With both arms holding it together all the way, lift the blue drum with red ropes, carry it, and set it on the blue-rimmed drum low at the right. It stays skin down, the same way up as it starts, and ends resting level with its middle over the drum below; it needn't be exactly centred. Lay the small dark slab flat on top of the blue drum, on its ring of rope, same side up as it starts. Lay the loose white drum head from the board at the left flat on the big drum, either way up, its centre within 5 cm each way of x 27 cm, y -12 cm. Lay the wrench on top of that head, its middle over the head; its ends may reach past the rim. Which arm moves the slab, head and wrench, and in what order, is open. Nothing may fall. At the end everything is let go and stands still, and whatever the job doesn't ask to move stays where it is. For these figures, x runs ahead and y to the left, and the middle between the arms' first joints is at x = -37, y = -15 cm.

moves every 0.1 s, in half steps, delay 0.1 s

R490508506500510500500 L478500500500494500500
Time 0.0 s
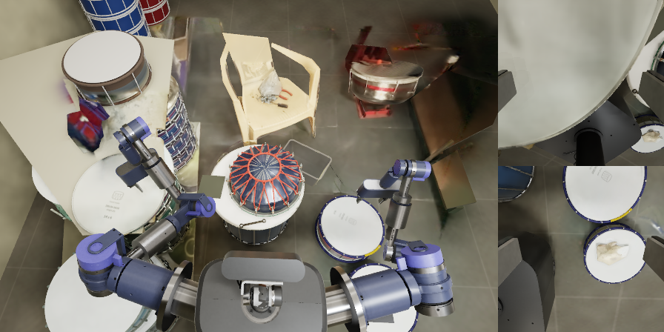C561 R627816376499600500600501497090e632800317 L394786387503600497580499560090e436773357

R477518508498520501500 L457500504500488500500
R458524515498534501500 L421500503501478502500
R445528521497546499500 L397500502503472501500
R437528524498552501460 L378500502503468501500e436476548
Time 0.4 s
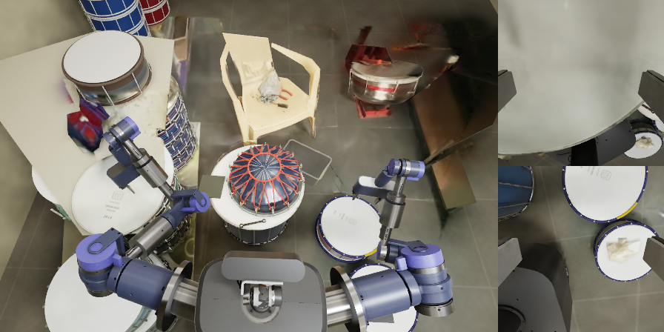C561 R622819380499600501597501476090e625801318 L382786387502600498572500569090e428773361

R433526526498554501460 L369500503501464502500e435466551
R429526526498556501462 L369498503501464502500
R427526527498556501480 L368498501503464501500
R421530529497554502492 L365500500503464501500
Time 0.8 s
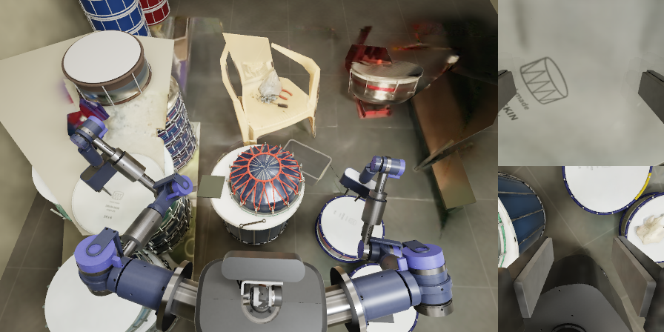C561 R609824387500600501578501437040e607801320 L354787386501600498551501586090e412768370

R418532531497554502500 L365500500501464502500e417456536
R416538532498554504500 L368500501500464500500e417452534
R414544533498554504500 L369500503502464499500
R413550534497556502500 L375500501503468501500
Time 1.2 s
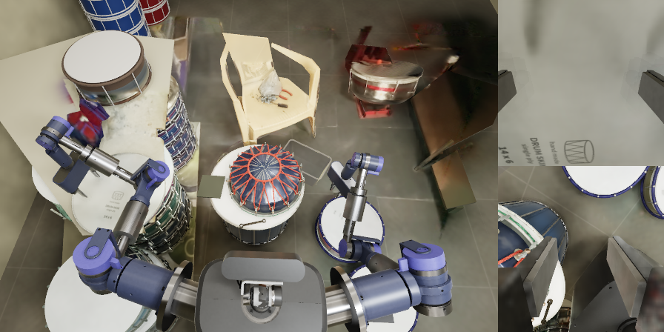C561 R593831395498600501544502410036e590798320 L326787386500600498526502597090e394760376

R411554535498556504500e445482499 L384500500503470501500
R414560533498554504500e460484500 L416500502503478501500
R421564532497552502500 L440500503503484501500
R426566528497554502500 L471500502502492499500e467502493
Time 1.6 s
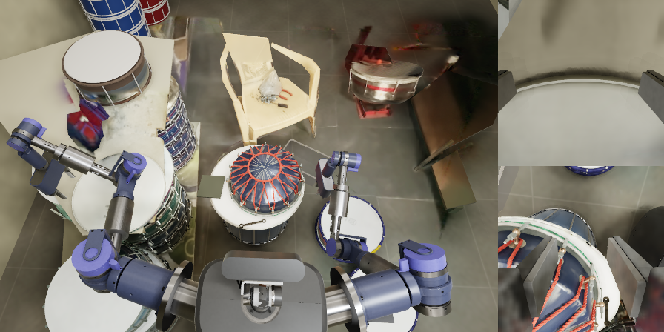C561 R578841402497600502506502400036e579795321 L306787385499600499507501600090e379754378

R432568524498554501500 L491498501e479512490
R447564517498550501500e494496502
R459558510498548501500e508502505
R482544505497536499500 L500500504
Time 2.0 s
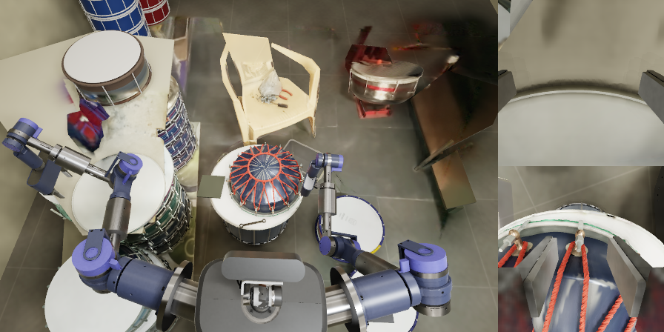C561 R564856409496600503459501409036e572791321 L303787386500600500504500600090e375755377

R489532498497524499500 L500500504
R492518495499512498500
R493508493e508506497 Le494508494
R496504493e512506500 Le496510493
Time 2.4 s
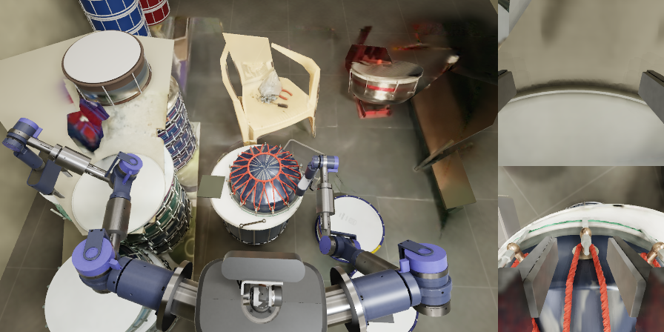C561 R563861411497600504445501416036e572791322 L303787386501600500504500600090e374755377

R499504491
R496504490
R496506490
R497504495
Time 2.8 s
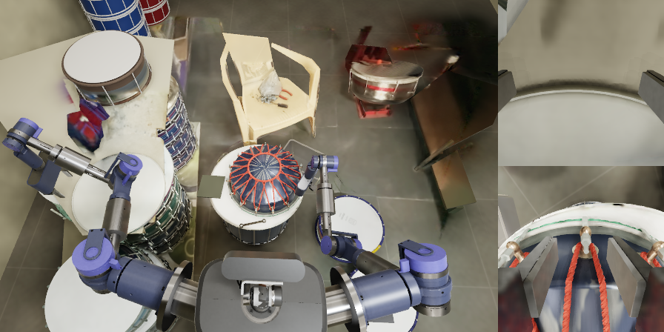C561 R563861411497600504445501416036e573791322 L303787386501600500504500600090e374756377

R498502497
hold
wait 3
L496516493
L491534489
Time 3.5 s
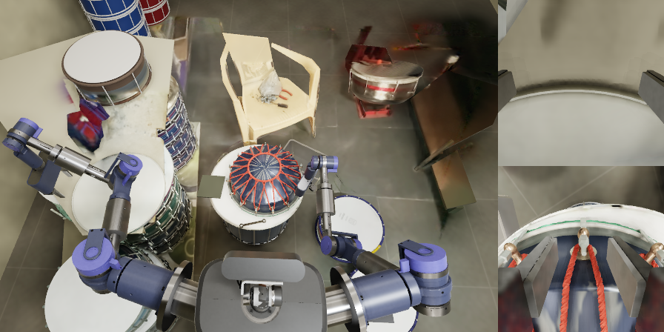C561 R563861410497600503445501416036e573791322 L303787386501600500504500600090e374756377

L495536492
L501530497
L518518498e512530485
L532508498e520530487
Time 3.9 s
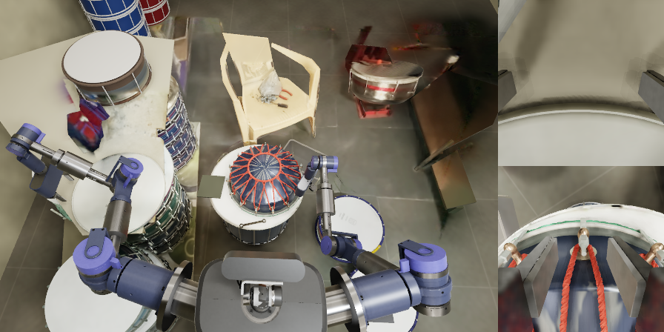C561 R563861410497600503445501416036e573791322 L302793385500600500504500600090e374759375

L548502498
L560500497
L563500498
L563502498
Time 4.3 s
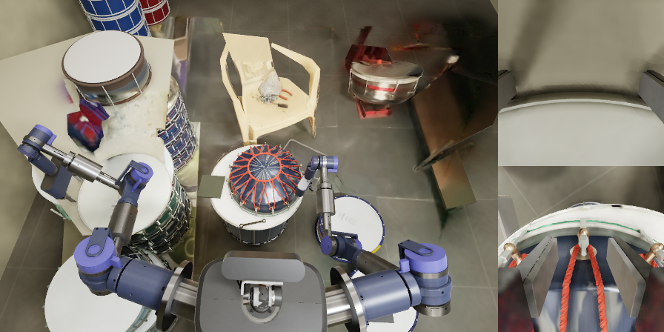C561 R563861410497600503445501416036e573791322 L313794384501600500504500600090e381764373

L535478499e519506500
L507454500e489484509
L527442502499514506500
L563436505496528509500
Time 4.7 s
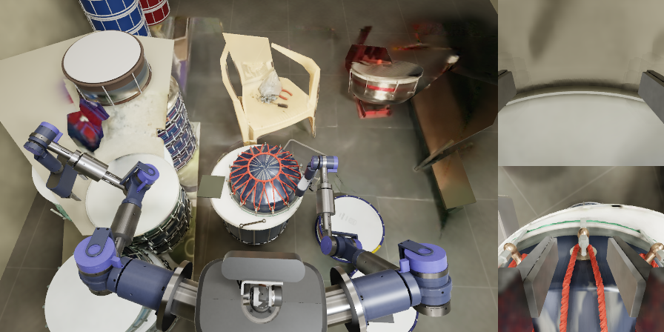C561 R563861410497600503445501416036e573791322 L320789384500600499506501600090e387765373

L600448515498532511460
L623458522500532512460
L635468526505530511462e631498493
L635474526508528512479e644492484
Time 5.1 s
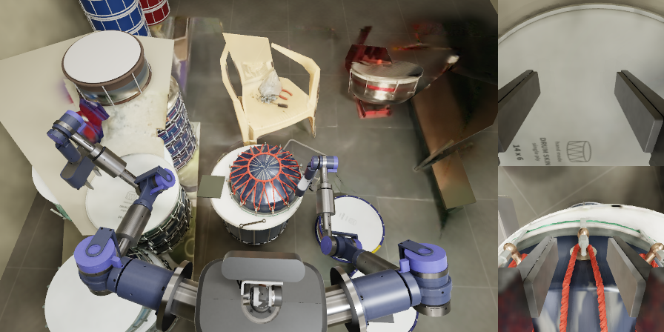C561 R563861410497600503445501416036e573791322 L341778387492600500529503596048e401765373

L639482528510526512492
L640490527510524512500
L641502524513526513500
L642508521514526515500
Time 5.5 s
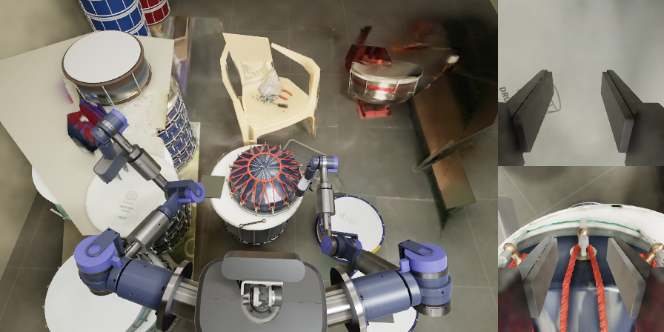C561 R563861410497600503445501416036e573791322 L370774393483598510546499589034e428767364

L641520517516526514500
L639528514517528513500e535580390
L637542510519528512500e467610393
L628554504519530514500
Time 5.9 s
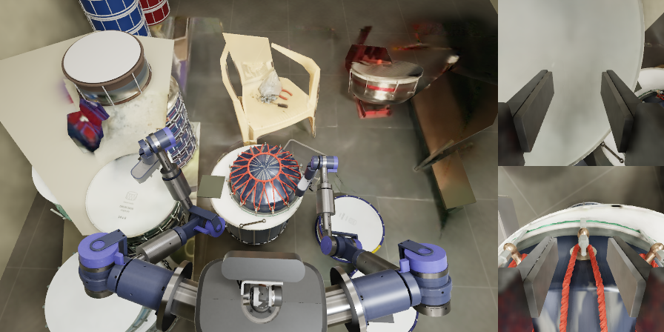C561 R563861410497600503445501416036e573791322 L396777397477594524559493580034e445777346

L623566500520532513500
L622574498522532512500e447582372
L615586491522534512500
L608594488522536512500
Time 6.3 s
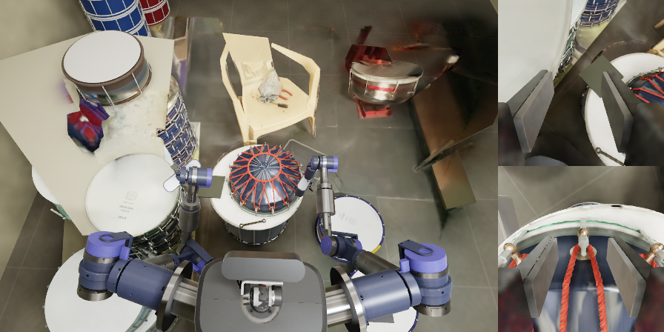C561 R563861410497600503445501416036e573791322 L423790398476586545576488564034e436796321

L600602482521536510500e405552366
L593608479523536509500e372544392
L579618476523538509500
L573620473523542509500
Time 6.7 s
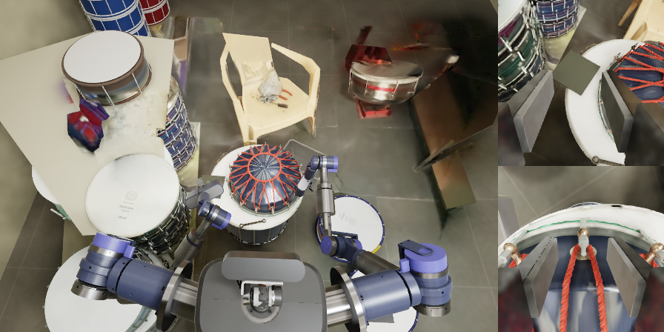C561 R563861410497600503445501416036e573791322 L447812396487572568592483536034e414808291

L564624471521544508500e352506447
L561628469521544508500e359496471
L552630469520548509500
L547630470520552509500
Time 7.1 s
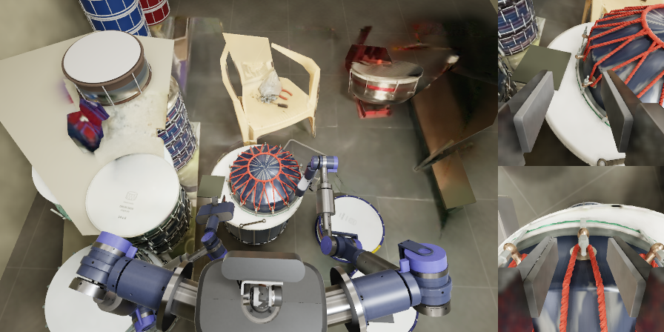C561 R563861410497600503445501416036e573791322 L462837391508559580599484502034e386809280

L535624473519554507500
L530618476516558506500
L525590487512556507500
L518568495509552506500
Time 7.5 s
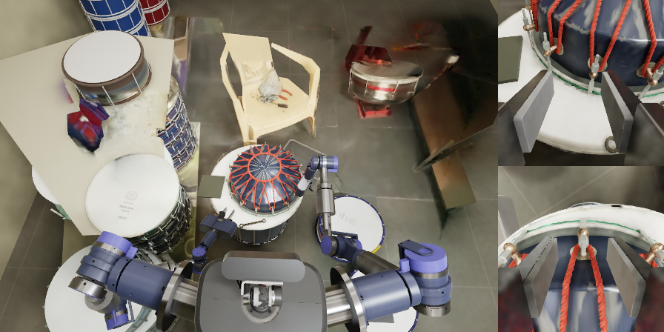C561 R563861410497600503445501416036e573791322 L471863385539551577591490461034e365805284

L513536506504538502500
L504518507502528503500
L503504505501514502500e490494514
Le501500497
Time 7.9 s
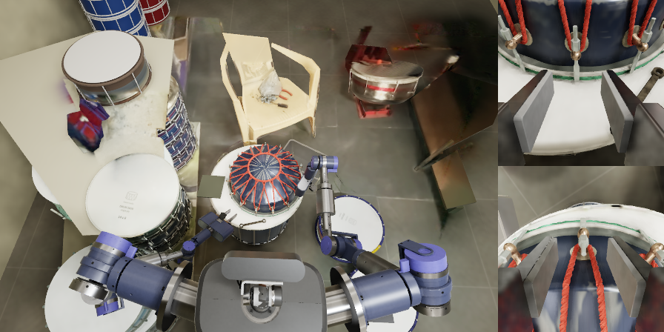C561 R563861410497600503445501416036e573791322 L474870386556549566578493438034e356801294

hold
hold
hold
R498516501 L510508515
R497534502498498501500 L518516529501500497500
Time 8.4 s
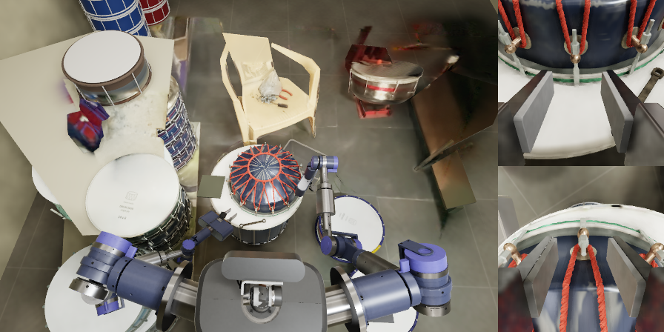C561 R563861410497600503445501416036e573791322 L474870386557549566578494437034e356801294

R497556502 L533524545
R497570502498500501500e533510510 L540532555
R498560501e533510510 L538526549
R503546501 L533520536
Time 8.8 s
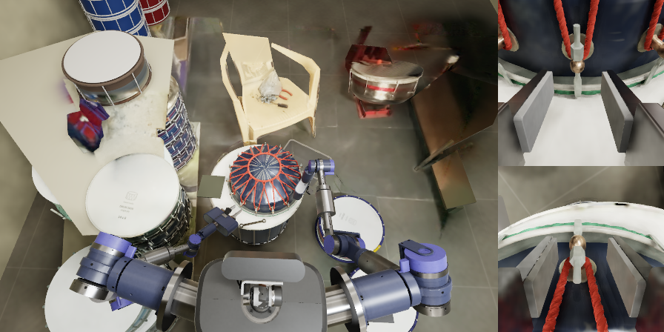C561 R561873410496600501446499416036e577792323 L480877395557549566578493438034e366805298

R500532500 L522514524
R500524500 L516510518e529508501
R500512500500500500465 L508506509502500499466e518506495
R500502500500500500465 L504500502502500499466
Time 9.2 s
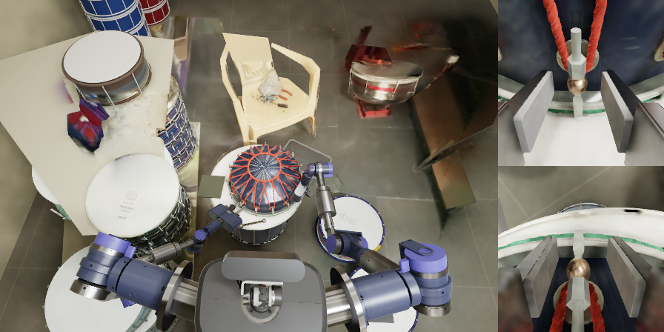C561 R561880410497600501446499416026e579793324 L484880400557549566578493438025e373807300

R500500500500500500483 L500500500501502502484
R500500500500500500486 L500500500500500500485
R501500502500500500486 L500500500500500500485
R500500500500500500486 L502500499500500500485
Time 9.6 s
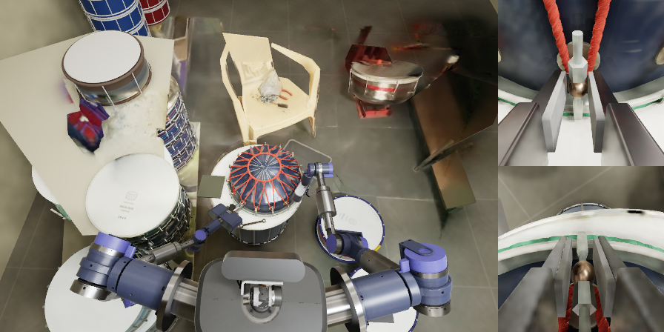C561 R561880411497600502446500416015e579793324 L484880400557548566578492438015e374807300

hold
hold
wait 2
R500488500 L500488500
R500476500 L500476500
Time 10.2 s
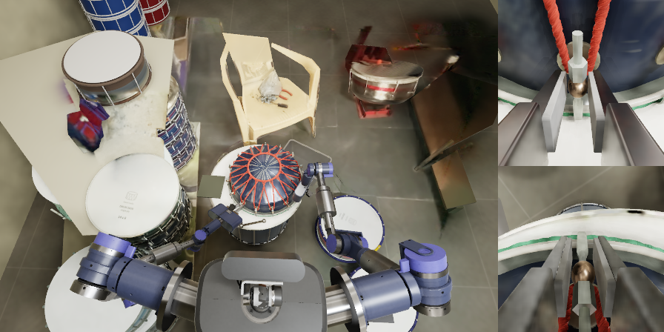C561 R561880411497600502446500416015e579793324 L484880400557548566578492438015e374807300

R500466500 L498466501
R499458503 L498458501
R502440499e508504497 L502440499
R503424498e511506498 L503424498501502502490
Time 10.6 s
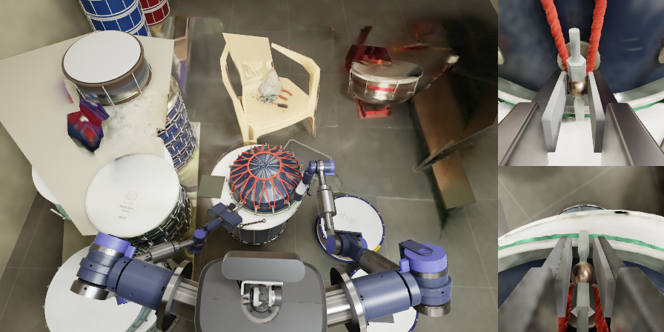C561 R561872409497600500446498416015e578794322 L484873399557549566578491439015e369805304

R532440465507508503490 L530434483507510503490
R559462429510514505490 L557448466510516505490
R574486403509514506490 L571462455512518507490
R581502396506514506490e548552382 L580474447512520507490
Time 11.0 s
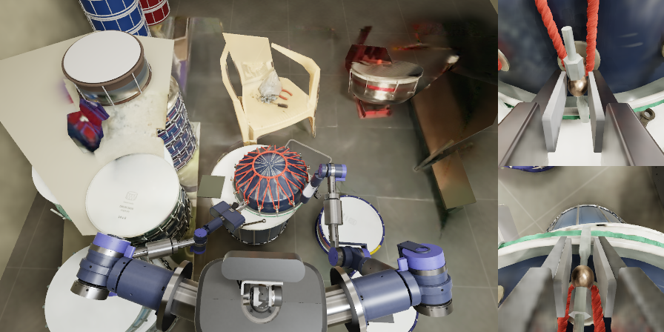C561 R567861402494600504440500420015e581799313 L489863395559549564575494434015e364802310

R583506395503514505490e557542388 L585478444510518505490e540512500
R585506396503512505490 L587478443509518504490e545514493
R585504396503512505490 L589478439508518502490
R585504396500512504490 L591480438507518503490
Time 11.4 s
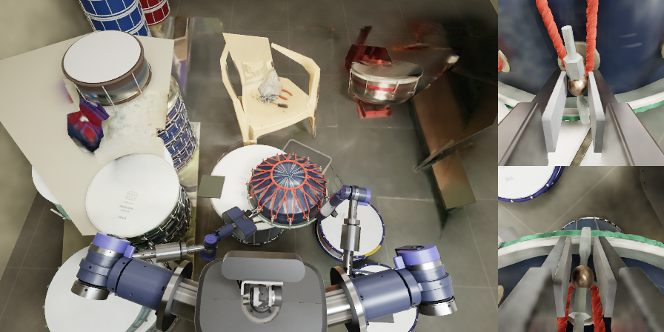C561 R586861378489599509429499429015e591808287 L508859382566548558566501425015e373804311

R584506397499512506490 L591478438507518503490
R584504397499512506490e552500398 L593478438508518502490
R583504395499512506490e555494396 L595480437506516501490
R587504395498512504490 L594478435506516501490
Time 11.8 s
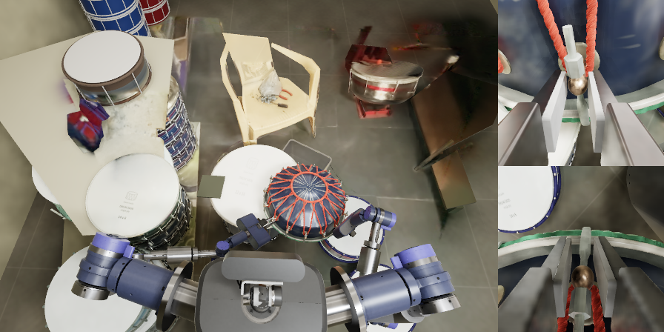C561 R603862356486599510422495437015e599808266 L526856369572547551557502418015e384806312

R584506394499512506490 L596478434506518501490
R583506395499512506490 L597480433506518501490
R579516393497512507490 L598486438505518504490e576498497
R577524397495512508490e537464410 L598494438503518505490e580494499
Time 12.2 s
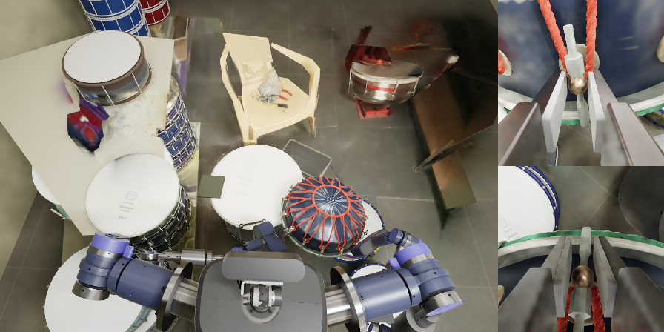C561 R618863337483598510417491445015e606805248 L543853357576547545549503413015e396806313

R568546402493512512490e537468427 L595512444500520507490
R562564408492510514490 L590526452496520509490
R535594435488508519490 L564550478492516514490
R509616461485506521490 L543570496491512515490
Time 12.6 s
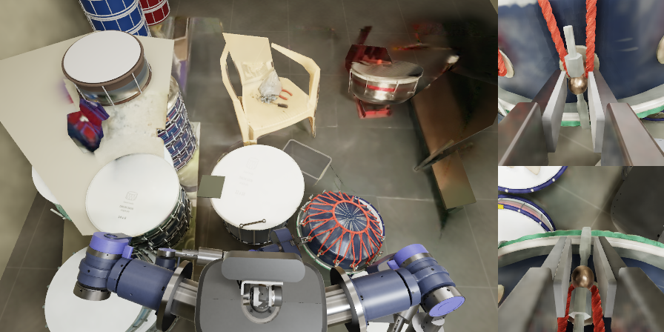C561 R633875314473596506412478458015e612799235 L563860345577554532537502407015e414803317

R490624488486504523490 L523584514492510517490
R482624502488502522490 L512588523490510518490
R477616517490500518490 L505586535492508517490
R475606528492500514490 L499580543492506514490
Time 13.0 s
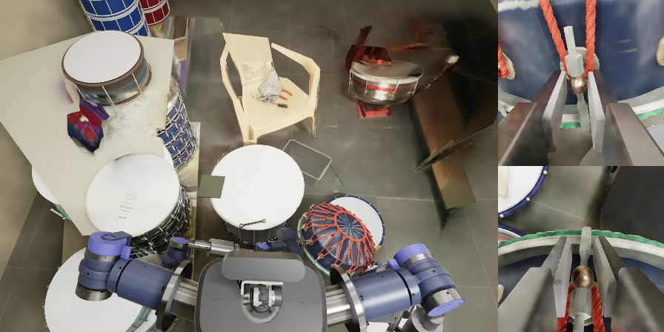C561 R631901311458591497415460466016e616804245 L566879348571567522532497405015e427797325

R477586538496498512490e510524586 L496566543495506510490
R479570542498496508490e508518580 L496552545497504507490
R485550536500496504490 L497538533
R489534528500496504490 L499526524502504503490
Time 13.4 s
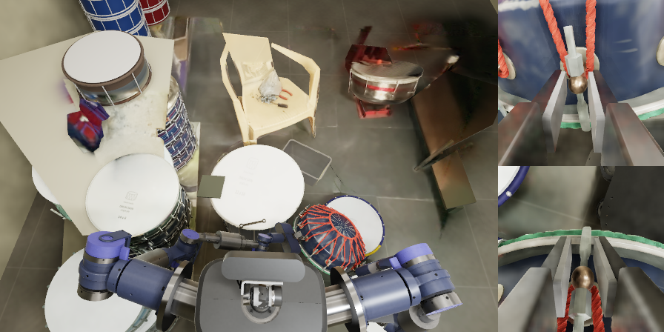C561 R626918317451587493418452470016e619808261 L564893358566573518531495405015e437791329

R493526519 L502518515
R494520516 L503512512501504502490
R494520513502496503490 L503510508502504503490
R495520510503496505490 L503506508500502504490
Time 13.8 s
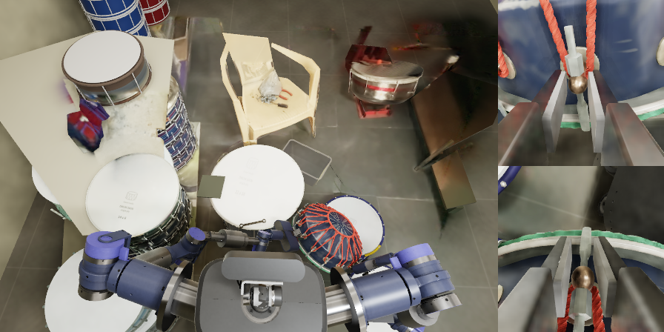C561 R625923320450586493418450470016e620809267 L563897361565574517531495405015e442788329

R495520510503496505490 L504504502500502504490
R495522508502498506490 L504504500500500504490
R495520508503500508490 L505502497500498504490
R495518508503500508490 L505502497499496506490
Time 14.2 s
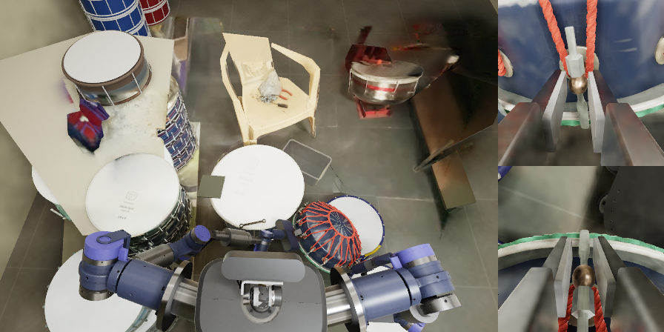C561 R624929322446584492422447467015e624809273 L563899362562576517527500404015e448784330

R495518508502498506490 L505502497500496507490
R495518508502498506490 L505500497500498507490
R499510506 L505498497
R499502506 L504498500
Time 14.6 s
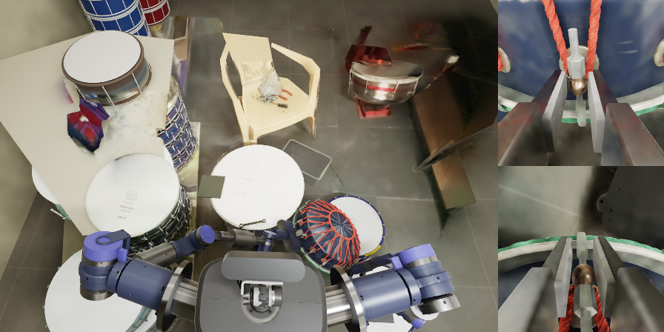C561 R623932322442581492425444466015e628808278 L563899362558579519528502404015e452781329

L503498498
L503498498
L503498498
hold
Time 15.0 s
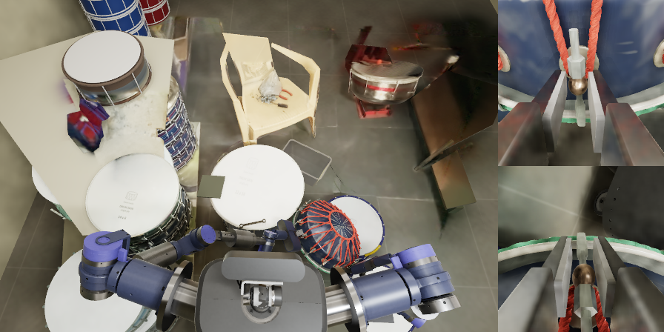C561 R623933322442581492425444466015e629808279 L564899362558580519528502404015e453780329

hold
R499500503503500501522
R499500503503500501522
R500500500500500500513
hold
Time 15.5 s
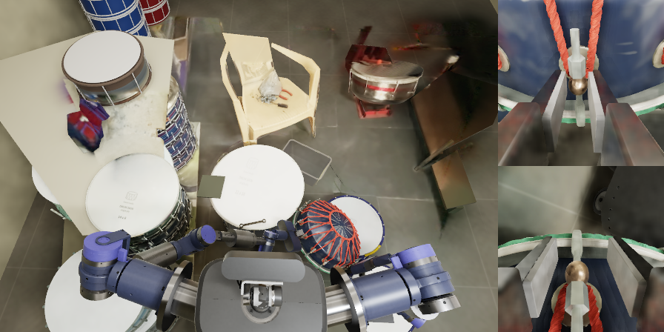C561 R622933322442581493425443465036e628808279 L564899361558579518529501404015e453780329

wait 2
R506490501
R513482501
R528464503
R538448504
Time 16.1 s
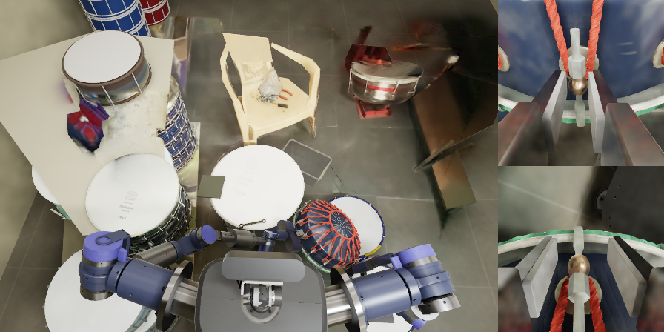C561 R625930323442581494425444465036e628808277 L564899361558579518530500405015e453780329

R539426501496506498500
R535408499492512498500
R476416489481530496500
R422432486470548490500
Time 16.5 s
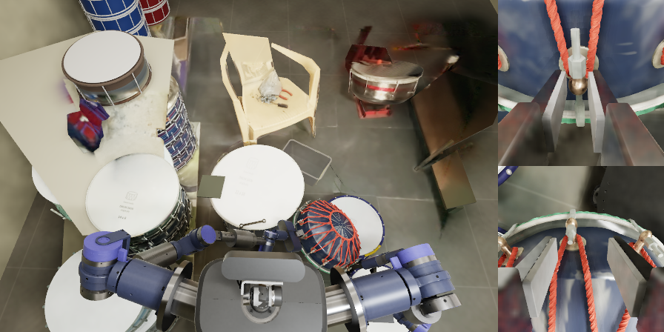C561 R631913325443582495421444475036e625808270 L564899361558579518529501404015e453780329

R390442487469552492500
R391446496471552492500
R391452508472550494500
R394458515473548496500
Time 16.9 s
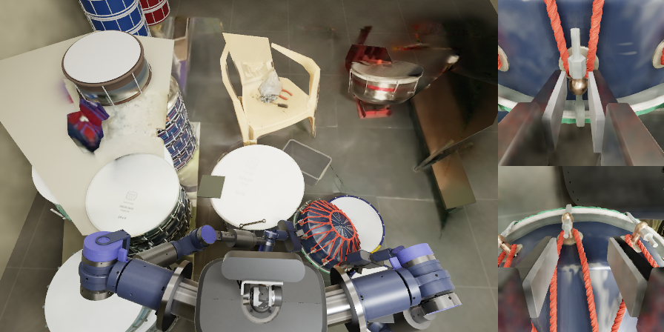C561 R613902324447585498416448515036e605808260 L564899361558579518529501404015e453780329

R418470517482536497500
R441480511487526499500e421482514
R472490504493514500500e452488514
R489496502
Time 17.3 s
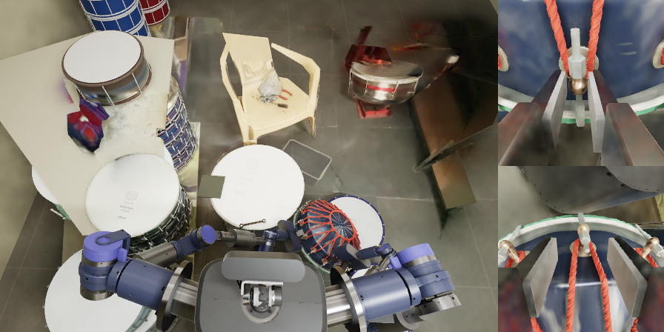C561 R595895327448586500424454547036e585804261 L564899361558579518529501404015e453780329

hold
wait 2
R493516497501500497500
R486534497
R475552494
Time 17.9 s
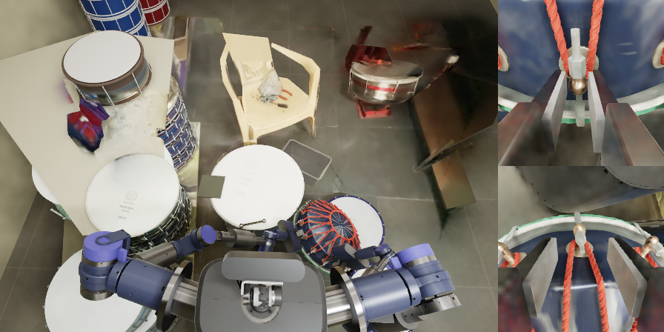C561 R595897327449586501424455548036e583804262 L564899361558579518529501404015e453780329

R469564496500498500500
R471554499e486498516
R475540502e486498516
R482528502
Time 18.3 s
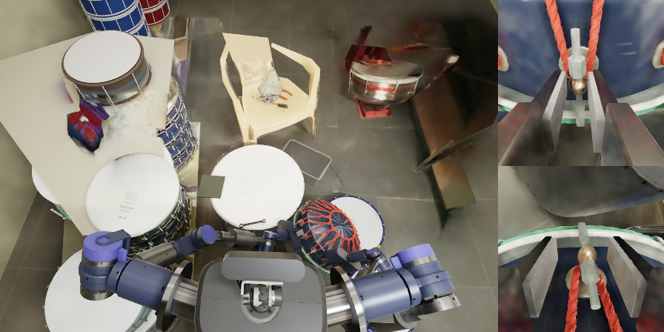C561 R589907326449586500424455546036e581803263 L564899361558579518529501404015e453780329

R486520500
R493510500500500500464
R498502501502500499464
R503500501500500500482
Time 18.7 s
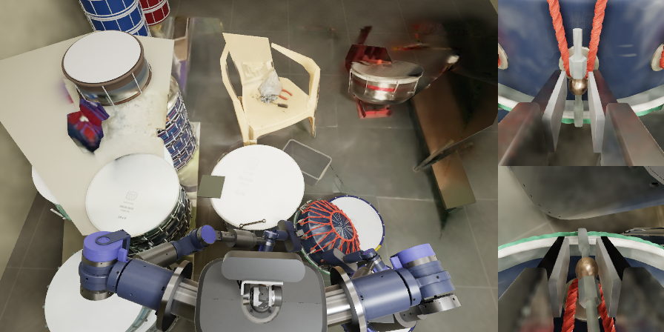C561 R586912326449586500424455547017e580803264 L564899361558579518529501404015e453780329

R501500502500500500486
R500500500500500500486
R500500500500500500486
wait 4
L500500500502500499529
L500500500502500499529
L497500499500500500518
